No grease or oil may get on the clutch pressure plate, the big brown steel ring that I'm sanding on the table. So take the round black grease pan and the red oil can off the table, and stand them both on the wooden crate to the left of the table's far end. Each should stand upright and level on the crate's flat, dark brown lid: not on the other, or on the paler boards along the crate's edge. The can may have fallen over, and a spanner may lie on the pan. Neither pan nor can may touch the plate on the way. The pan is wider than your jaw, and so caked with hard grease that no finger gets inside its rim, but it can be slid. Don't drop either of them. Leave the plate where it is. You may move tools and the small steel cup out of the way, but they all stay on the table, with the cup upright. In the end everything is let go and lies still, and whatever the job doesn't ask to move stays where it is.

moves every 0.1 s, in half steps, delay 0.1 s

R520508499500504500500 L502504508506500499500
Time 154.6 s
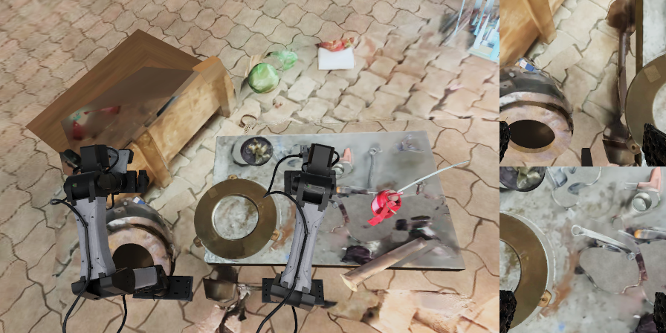C562 R524712348501588548600501496094 L388715355503588547600499495094

R541516498498508500500 L506508515510502500500
R579534495498516500495 L509514529520502499500
R606544496498518500495 L513506538531502499500
R630556499499520502494 L521502552543504498500
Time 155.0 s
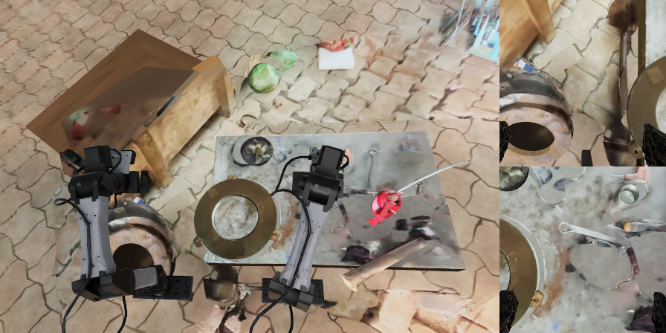C562 R535717346507589545599501484090 L388721357504587548600499494094

R639558505502520501500 L525498568552504495500
R646560505502520500494 L526500580558506494500
R646558507504518499500 L528496588562506493500
R648556509504518499494 L531488591564508492500
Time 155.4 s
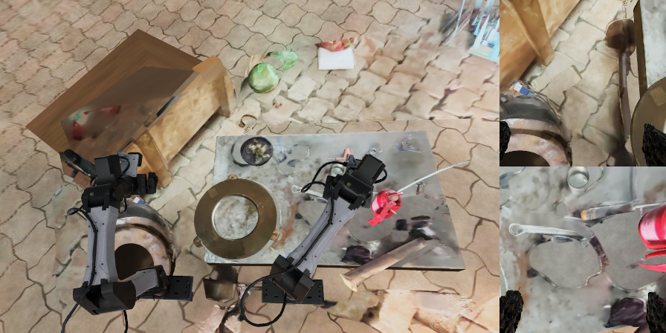C562 R556726344512591540595501469084 L390727363504579561600500493094

R652558508504520499500 L533480591566508492500
R648556507503520497493 L530470587566508492500
R648548507505522495495 L531466583566508492500
R629536515508518492492 L529458575562508493500
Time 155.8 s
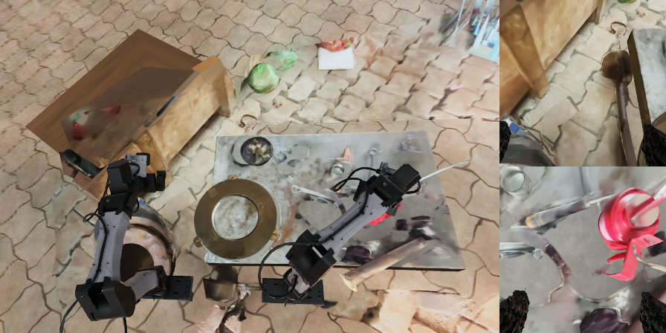C562 R580740342515593535589503455076 L393735374507565575600500491094

R612534520508514490495 L526452566558508492500
R574532525506508492492 L524446554550506492500
R550530527506504492494 L521452544542506494500
R531512519506502492500 L520458532532506494500
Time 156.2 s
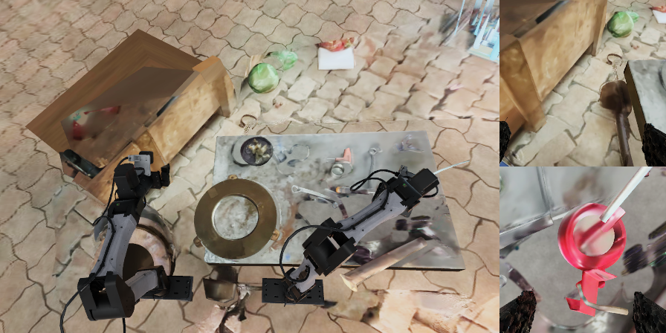C562 R594748344518592534586502449066 L395735381509549587599501489094

R519502512505502495500 L516468523521506495500
R510504506 L514474515515504494500
R504508501 L515478511511506495500
R504508501 L515484509509506494500
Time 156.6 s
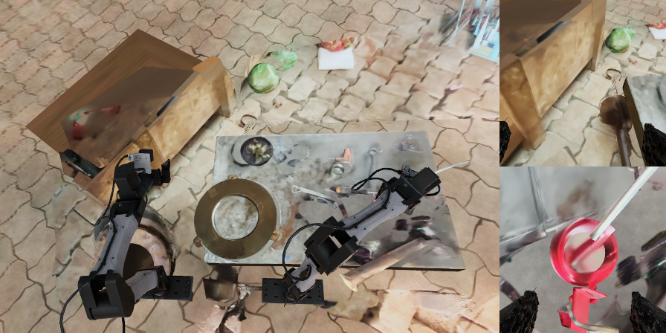C562 R597748346522591536586500449064 L395732384509542590599502489094

R502508501 L514486507507506494500
R502508500 L512490505505504497500
R502506500 L509494504
L504496501
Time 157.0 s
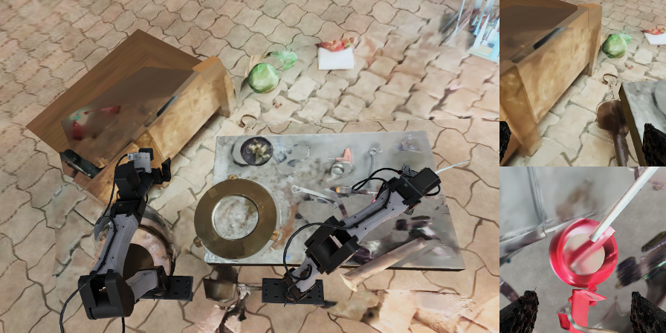C562 R597749346521591536586500449064 L397730385511539591599501487094

hold
hold
hold
hold
